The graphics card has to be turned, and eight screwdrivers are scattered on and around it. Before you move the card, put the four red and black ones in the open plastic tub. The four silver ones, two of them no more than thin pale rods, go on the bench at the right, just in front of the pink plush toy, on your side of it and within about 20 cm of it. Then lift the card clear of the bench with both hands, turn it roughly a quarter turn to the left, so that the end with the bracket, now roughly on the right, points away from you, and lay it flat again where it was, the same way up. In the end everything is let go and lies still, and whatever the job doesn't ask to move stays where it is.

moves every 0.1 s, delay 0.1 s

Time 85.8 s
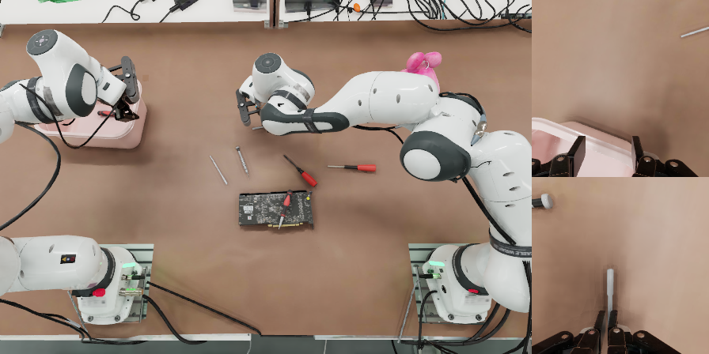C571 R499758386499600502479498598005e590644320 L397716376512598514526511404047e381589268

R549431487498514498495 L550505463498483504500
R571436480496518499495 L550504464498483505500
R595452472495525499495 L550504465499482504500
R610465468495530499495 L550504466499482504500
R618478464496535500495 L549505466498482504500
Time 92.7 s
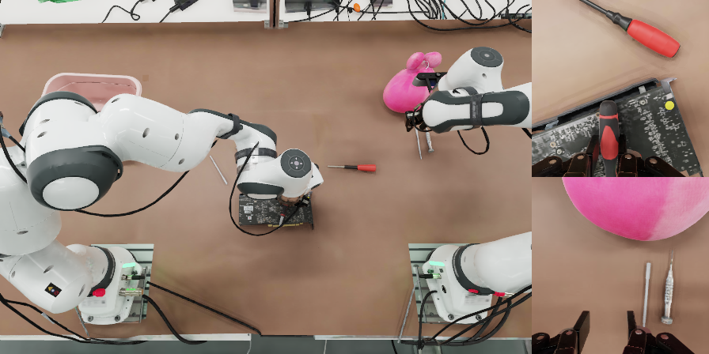C571 R620737371498600500600502505039e636591285 L515750311499600500594501467019e420613300

R457493491500499497500 L503482499
R457494493500499497500 L501468499
R456495494500498497500 L489453502499501500490
R456495497500498497500 L475441506499503500490
R455496498499498497500 L450439516499508501490
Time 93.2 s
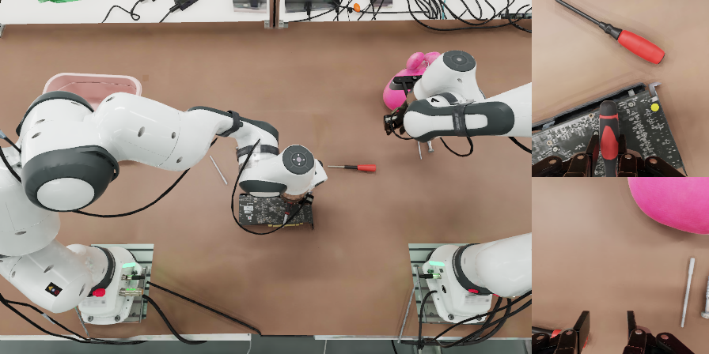C571 R602735367497600501600503508039e633590283 L518744312501600500594499467019e418611298

R455498499499498497500 L428444522499510501490
R454500500499498497500 L406457528499513501490
R454503501499498496500 L394469531500515501490
R453506502499498496500 L389479532501518501490
R452507503499498496500 L391485532501519500490
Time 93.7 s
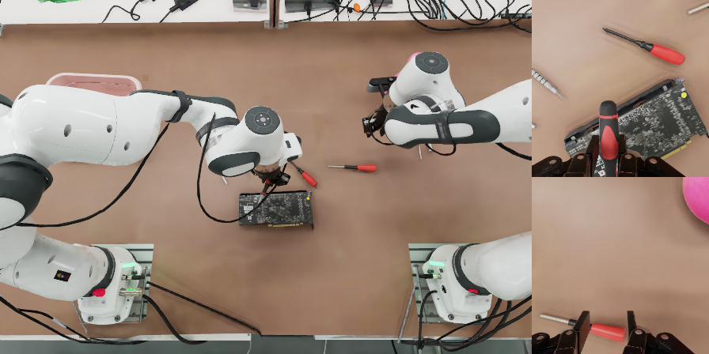C571 R585732364497600501599503513039e630591283 L497726324503600496588495453019e402598288

R451508503499498497500 L394488531502520499490
R451508503499498497500 L397488531502521499490
R452508503499498497500 L399487532502523498490
R452508503499497496500 L401487531501523498490
R451508503499497496500 L402486529499524498490
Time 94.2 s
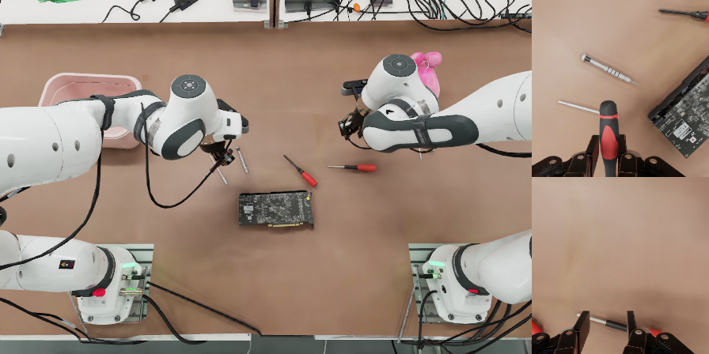C571 R567732362497600500598503518039e625593287 L460722339504600495571493430019e392590269

R450508503500498496500 L405486527498524498490
R450508504500498496500 L408486526497524498490
R450508503500498496500 L410487525496525498490
R450508504500498496500 L411487525496525498490
R450509504500498496500 L410487526496525499490
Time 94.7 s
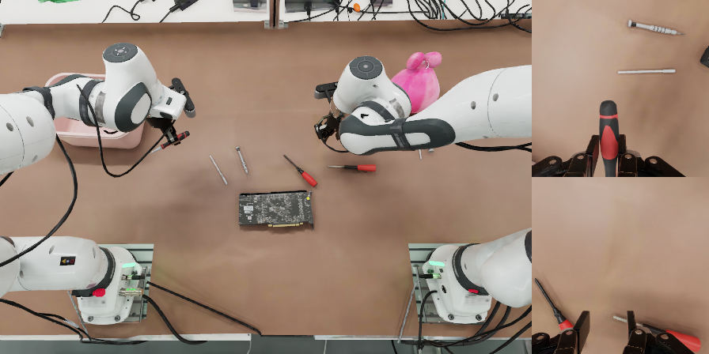C571 R549732359497600500597503523039e619596291 L425719354505600492545491411019e387589265

R450509504500498496500 L412486529496524499490
R450510504500498497500 L413486530495524499490
R449510504501498497500 L415488532495523499490
R449510504501498496500 L416491534494522499490
R449510504501498496500 L418495535494520499490
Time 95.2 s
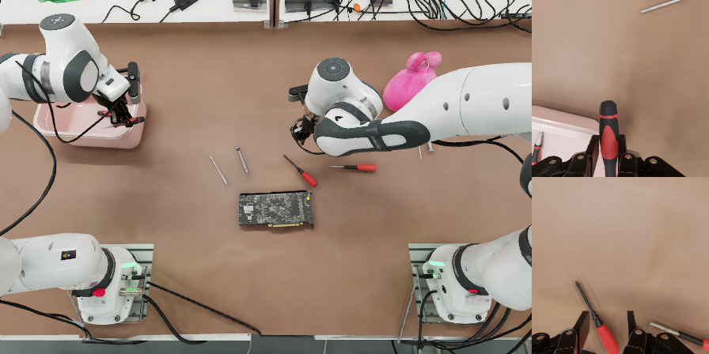C571 R531732358497600499596504528039e611601296 L389713367501599489517489402019e381589270

R449510504501498496500 L419499536494518499490
R449511505501499496500 L428510532494515499490
R449511505501499496500 L437520528495512498490
R449512505502499496500 L454538521495509498490
R448512505502499496500 L466550515496507498490
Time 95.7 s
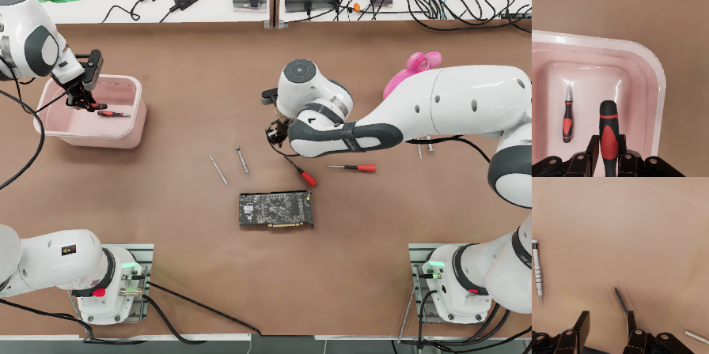C571 R513731355497600498594504533039e603608299 L360715379498599486499486401019e374593284

R448514504502500496500 L481565510497505498490
R448515505502500496500 L491575505498504498490
R448517505502500496500 L497571502499503498490
R448519506502500496500 L499564500
R449524506503500496500 L498549498
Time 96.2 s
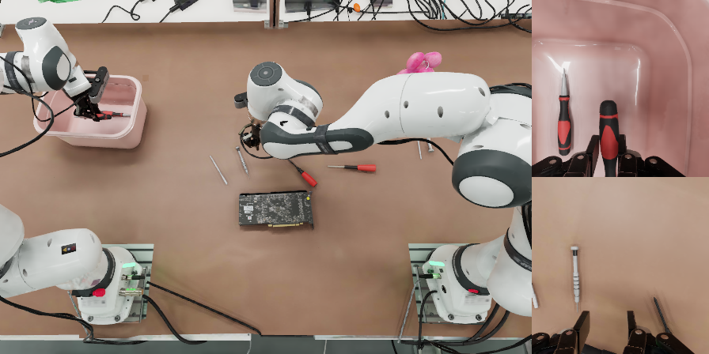C571 R495732353497600497593504536039e593617302 L354739383498599484494484401019e369600300

R450527506503500496500 L497536497
R456535507503501496500 L497523498
R461540508504501496500 L497516499
R473540510504502496500 L497510499
R483537510504502496500 L498508499
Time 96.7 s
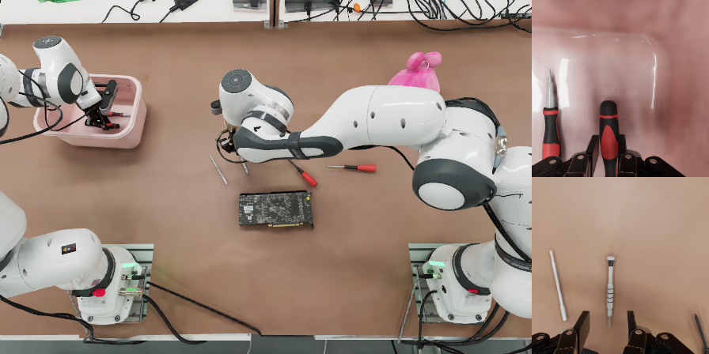C571 R479738351497600496592505539039e583630304 L354753383499599484493484402019e367606308

R491528510504503496500 L498505498
R496518510505503496500 L498503498
R499512509505502496500 L498501498
R500509507505502495500 L498500498
R500509506505502495500 L498500498
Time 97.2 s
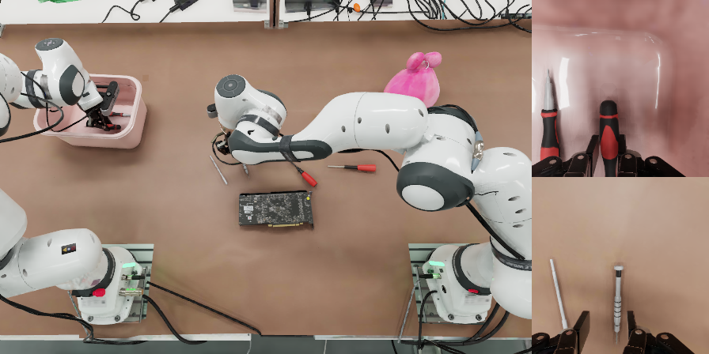C571 R476744352496600496592505538039e580638305 L354754383499599484493484402019e366607309

R501510505505502495500 L498500498
R499511504504502497500 L498500498
R498509502503501498500 L499500498
R499505502 L499500498
R500501502
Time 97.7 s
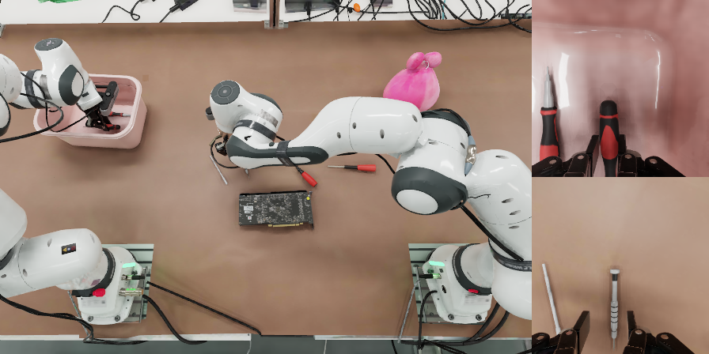C571 R476747353500600500593500537039e578640304 L353754383499599484493484402019e366607309

R501498502
R501497501
R501498500
R502499499 L501500498
R502499498 L502500498
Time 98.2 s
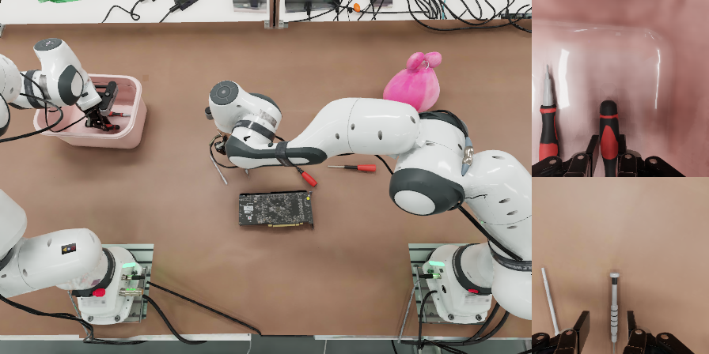C571 R475747354500600501593499537039e578641304 L353755383499599483493483402019e366607309

R502499498 L502500498
R502499498 L502500498
R502499498
R502499498
R502499498
R502499498
R502499498
R502499498
R502499498
R501499499
hold
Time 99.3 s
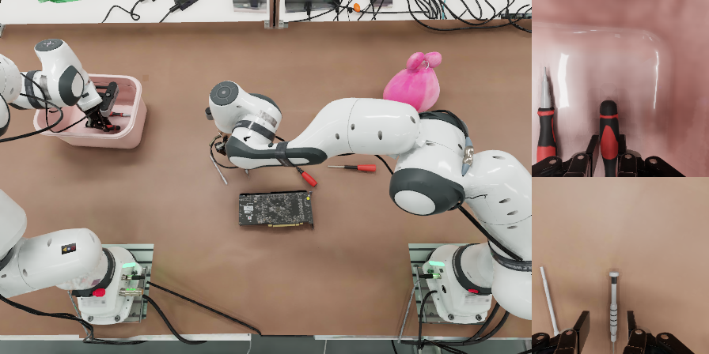C571 R476747354501600501593499537039e578641304 L353755382499599483493483402019e366607309

hold
hold
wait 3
R501504498
R503507496
R505516494
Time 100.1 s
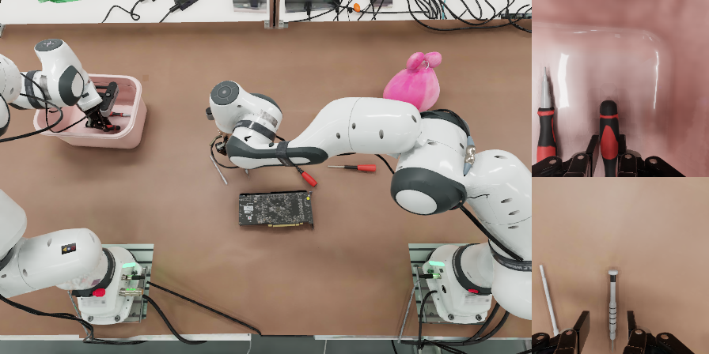C571 R476747353501600500593499537039e578640304 L353755382499599483493483402019e366607309

R505523493
R504527495
R502528498
R500525502 L500499500500500501515
R497523505 L500499500500500500515
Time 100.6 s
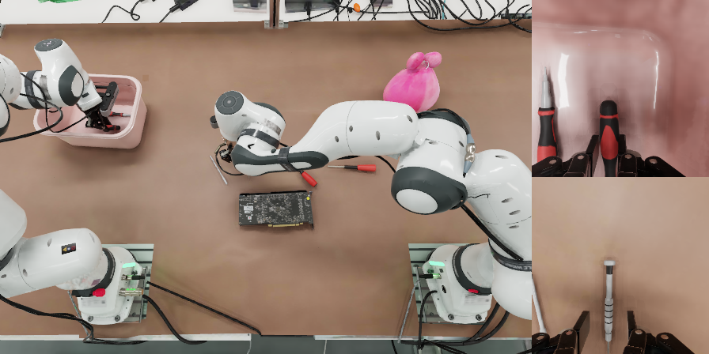C571 R479754350501600499592500538039e578640305 L353755382499599483493483402019e366607309

R496520507 L500500500500500500515
R495518508 L500500500500500500509
R495515508 L500496500
R494513508 L500491500
R494511508 L500478500
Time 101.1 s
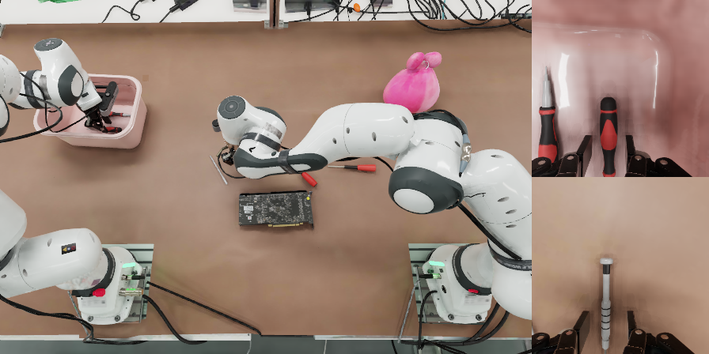C571 R479759349501600498592500538039e578642305 L353754383499599484493484402034e366606308

R494510509 L500466499
R494509509 L501449498
R494508509 L501436497
R494508509502502501461 L503428497
R494508509502502501461 L506424497
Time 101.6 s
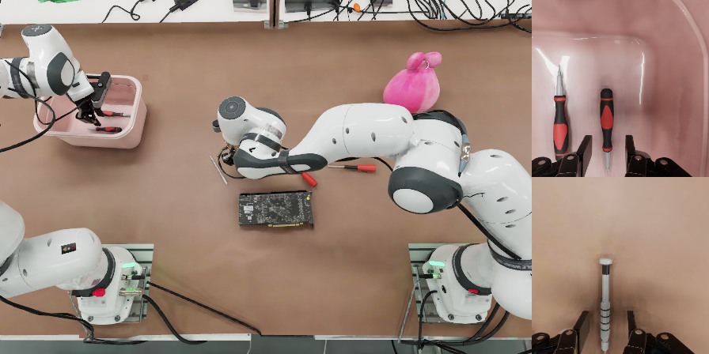C571 R479759350501600498592500538039e578642305 L352739383497599484493483402034e368601301

R494508507502502501462 L518431495500501498518
R494506505501501500477 L529439494500502497518
R495503503501500500490 L548456492500503496518
R497503501501500500490 L562470489500504495505
R499498499500500499490 L573487485500504495500
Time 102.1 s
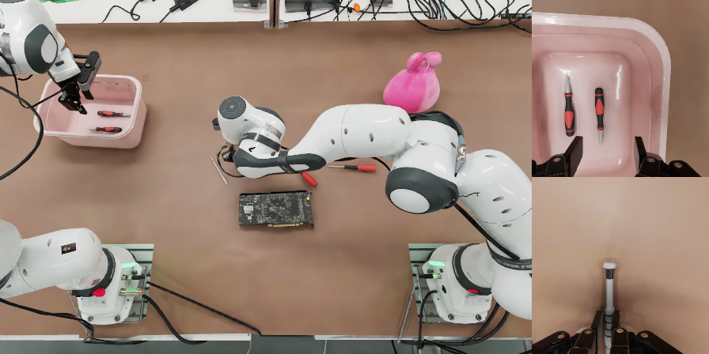C571 R478760352499600500593501537010e577644306 L358715381495599484491484402052e374593286

R500494499 L577498482500504496500
R501479499 L579504480501504496500
R502465498 L578507481501505496500
R513448498 L577508483503505496500
R524434497499501498490 L577507484503506496500
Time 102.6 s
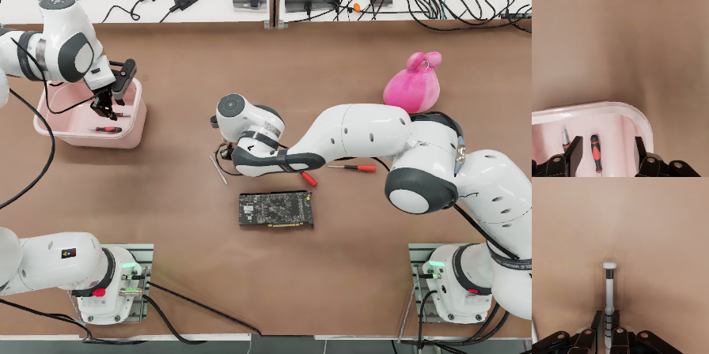C571 R476757353498600501593501536010e578643305 L385714374494599485481484403052e380591279

R548433497499502498490 L577507485503506496500
R571438496498503498490 L577506485503506496500
R596453495496505497490 L577506485503506496500
R610466493496506498490 L578506485503507495500
R617479491495506499490 L578507485502507495500
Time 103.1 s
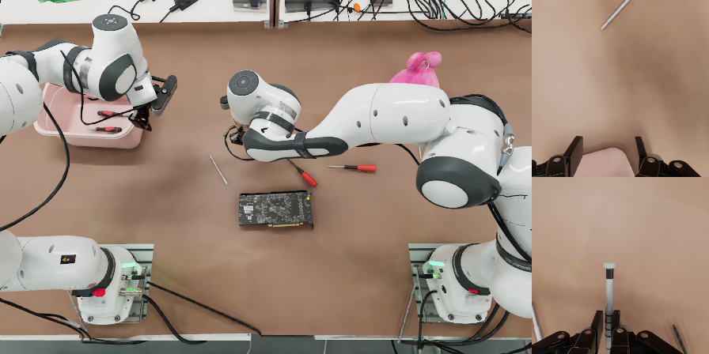C571 R490738360500600504595499533010e587626304 L412717367493599489470487406052e385590276

R620487489496505500490 L579508485502507495500
R619491488496506501490 L580509485501507495500
R618492488497506501490 L581511486501508495500
R617491490497507501490 L582512488500508495500
R615490491498507501490 L583512490500508495500
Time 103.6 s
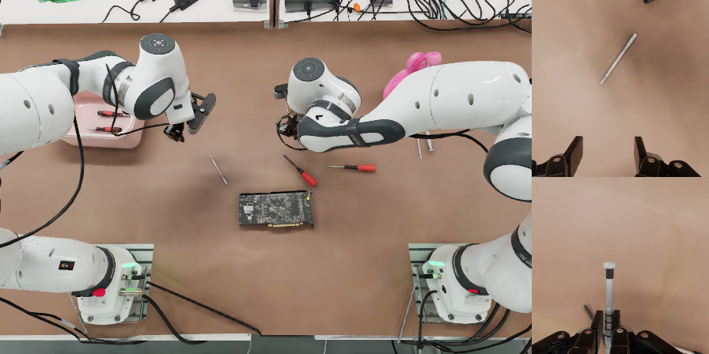C571 R528737364501600502597498524010e606607301 L438719358493600493458491410052e389591276

R613489491498507502490 L583512493500509496500
R611489491498507502490 L583513494501509496500
R609489491499508502490 L584513494500509496500
R608490492499508502490 L585514493500508496500
R606490492499507502490 L585514493499508496500
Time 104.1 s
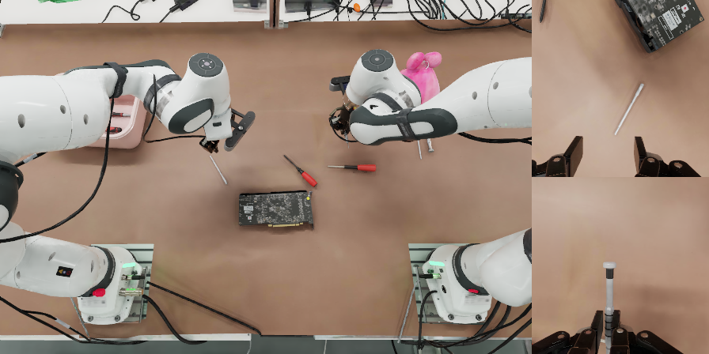C571 R568736369502600501599498514010e621597294 L465722351495600497446495416052e395594283

R605491492499507502490 L586514493499507497500
R603495492500507503490 L587514492499507497500
R600500492500506503490 L586515491499507497500
R589512490500505503490 L585516489498506498500
R578521489499504503490 L583517489498506499500
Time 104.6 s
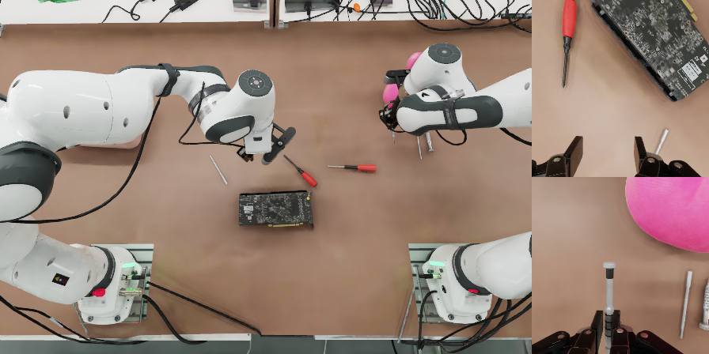C571 R607737374503600501600497505010e631593290 L493725345498600501435499424052e404601293

R555532488499503503490 L582520489498505499500
R537542488499502503490 L582524490498504499500
R518544489499502503490 L576533492498503500500
R508542489499501503490 L571541493498502500500
R503533489 L556547497498501500500
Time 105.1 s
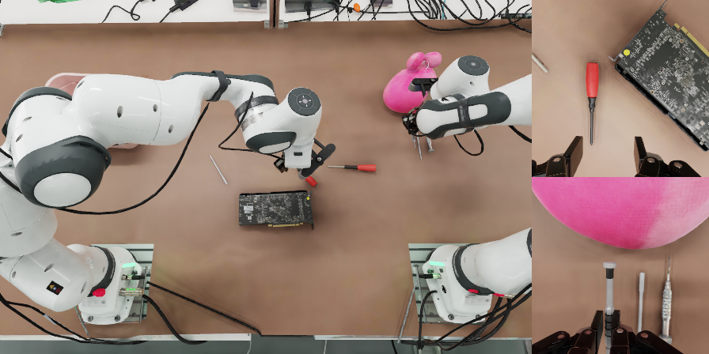C571 R625749374502600501600498502010e634595297 L520730338500600501428501430052e418612301

R503523491 L543550500
R502513493 L528544504
R502507494 L519536507499499501500
R502503495 L513523508
R502500494 L511514507
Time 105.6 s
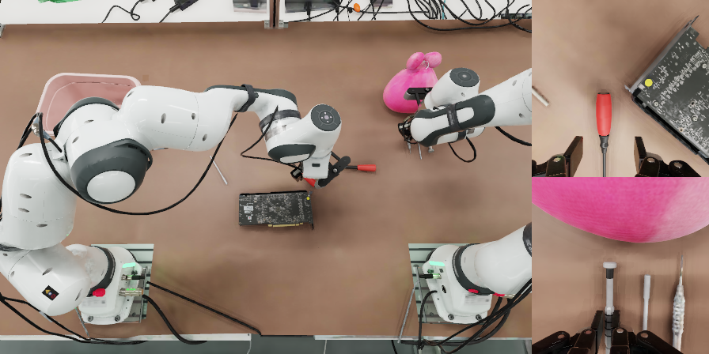C571 R625758373502600501600498502010e633599304 L531743336499600500427500432052e428624305

R502499494 L510509505
R502499493 L509508504
R502499493 L508509503
R502499493 L507509503
R502499493 L507509502
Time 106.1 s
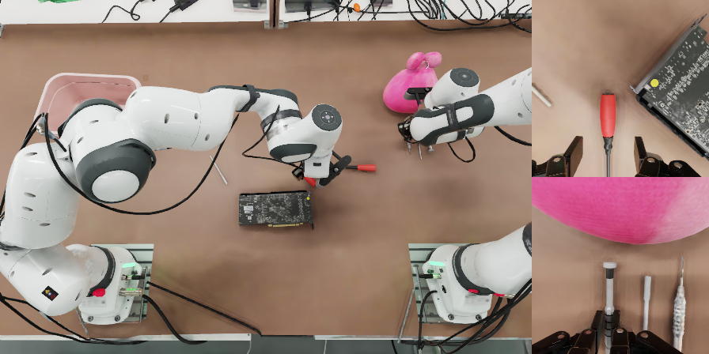C571 R625758373501600501600499502010e633600304 L532744337500600500427500432052e429626305

R502499493 L505508502
R501499493 L503505501
R501498495 L501502501
R500497496
R500496498 L498497500
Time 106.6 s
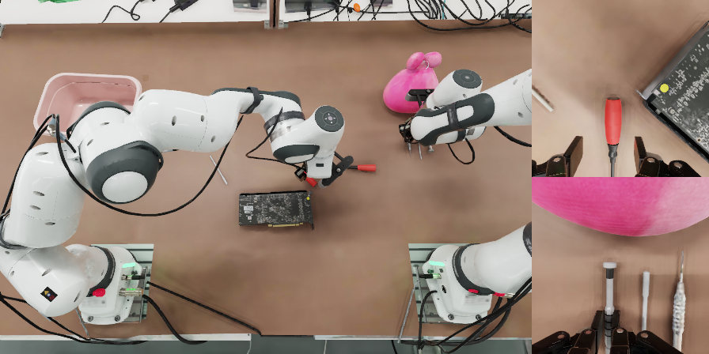C571 R626759372500600500600500501010e633600304 L534747338500600500427500431052e431629306

R500496499 L498497499
R500496500 L498497499
R500496500 L498498498
R500497499 L498498499
R500498499 L498498499
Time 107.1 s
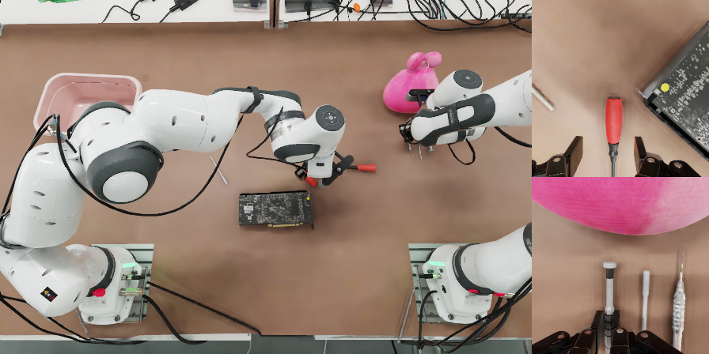C571 R626758372500600500600500501010e634599304 L534747338500600500427500431052e431629306

L498498499
L498498499
L498498499
L498499499
L498499499
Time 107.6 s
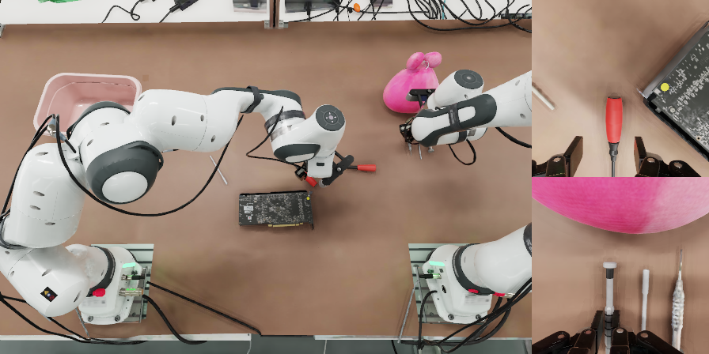C571 R626758371500600501600500501010e634599303 L534746338500600500427500431052e431629306

L498500498
L498500498
L498501498
hold
hold
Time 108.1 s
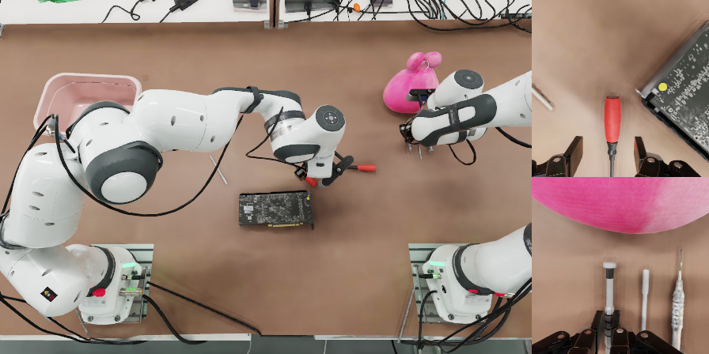C571 R626758371500600501600500501010e634599303 L533746338499600500427499431052e431629306

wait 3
L500504501
L499507501
L498518501
L498527502500502499500
L500533502
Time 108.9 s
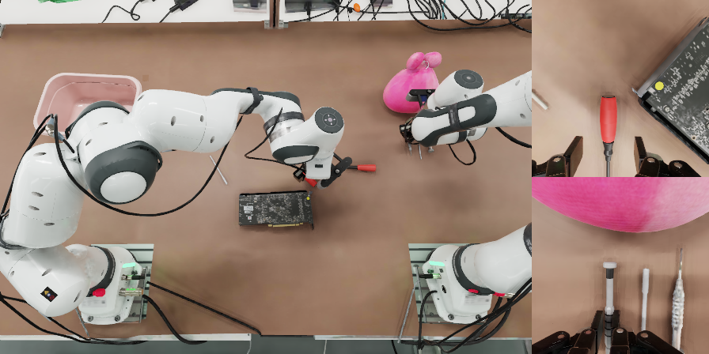C571 R626758371500600500600500501010e634599303 L532747337498600500427499431052e431629306

L503537502
R500498501 L505534502
R500496501 L506530503
R500496501500500500515 L507523503
R500496501500500500515 L508518504
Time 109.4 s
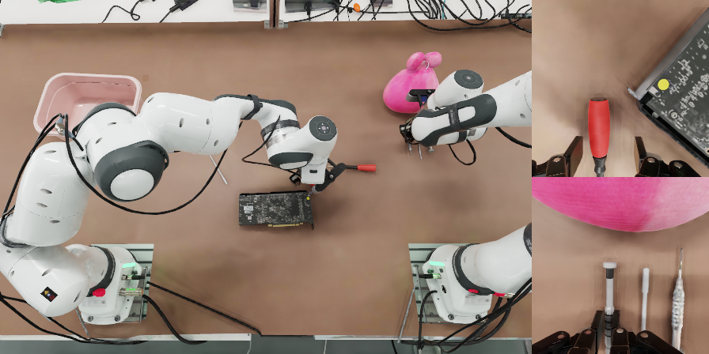C571 R626758371500600500600500501010e634599303 L530757337498600500426498433052e432632307

R500496501500500500515 L509512504501500499460
R500496502500500500507 L509509504501500499460
R500496502 L510507504501500499460
R500497501 L510507504501500498464
L510507504501500498478
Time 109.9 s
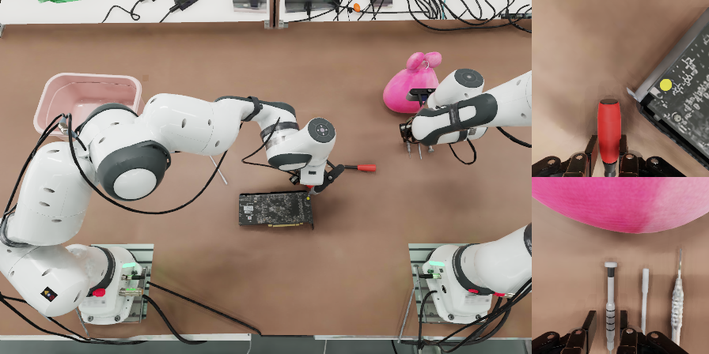C571 R626757371500600500600500501025e634599303 L530759336498600499426498433021e432633308

L509507504501500499479
L508507503500499499479
L507507503
L504507502
L502507501
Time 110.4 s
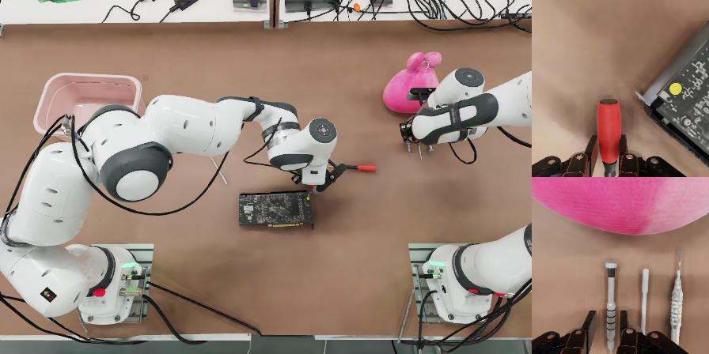C571 R626757371500600500600500501025e634598302 L532759337500600501426500432021e433634308

L500507500
R500496500 L498507499
R500491500 L498507499
R499477500500500500514 L498507499
R499463500500500500514 L498507499
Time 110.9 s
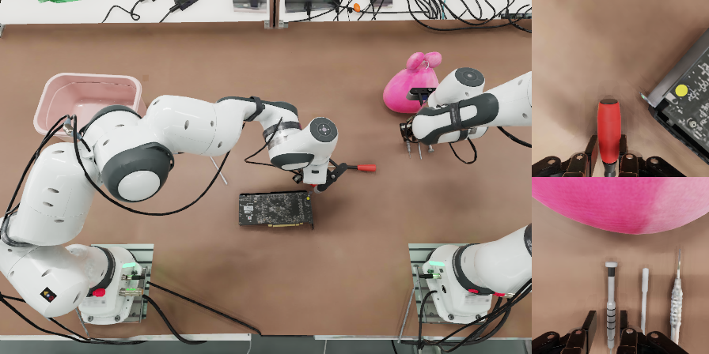C571 R626756371500600500600500501025e634598301 L533759338500600501426501432021e433635308

R489452499501499500514 L498502499
R480446497 L498497499
R465453493502498499500 L497483499
R454462490502498499500 L497468499
R446475487502498499500 L490446500
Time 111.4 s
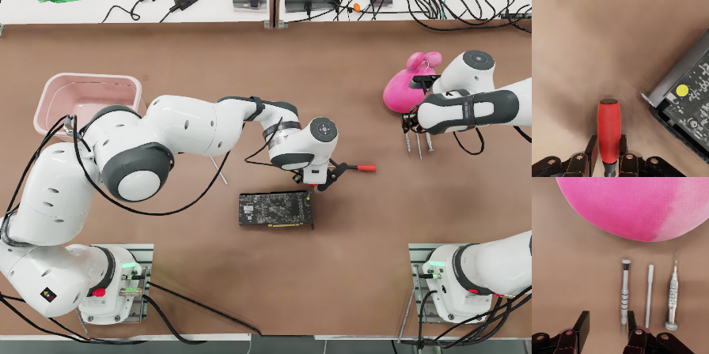C571 R620740371499600500600501504039e635592289 L533759338501600501427501432021e433634308

R445485486502497498500 L481426501499498501490
R446493487502497498500 L460416504498496502490
R447496489502497498500 L441415506497494502490
R447498491503497498500 L416430509497493502490
R446498494503497498500 L398445511497492503490
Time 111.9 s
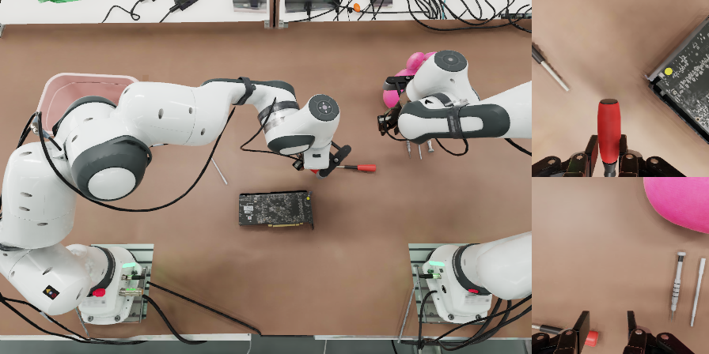C571 R597734366498600501600502510039e632590283 L529737344502600502431503428021e425623305

R444499496503496498500 L386463512497491503490
R443501498503496498500 L384474512497491502490
R442504499503496498500 L386481510498490501490
R441507500503496498500 L388483509498489500490
R440510500503496498500 L390483509499489500490
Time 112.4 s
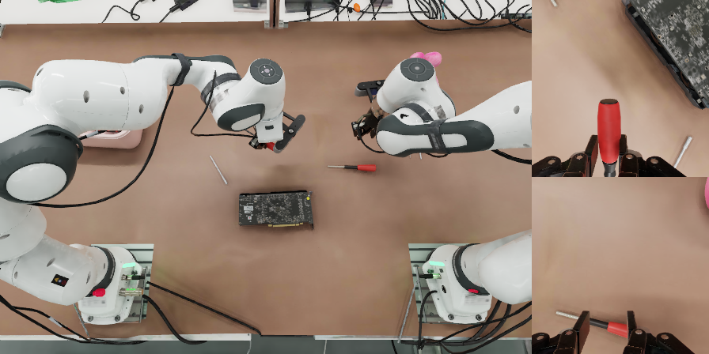C571 R576731361498600504599502517039e628591282 L494726356500600501442500419021e405604299

R439511500502496499500 L391483510499488500490
R438511500502495499500 L392482511500487500490
R437510500502495499500 L393483511500487500490
R437510500502495499500 L395483511501487500490
R436510500503495499500 L397483511500487500490
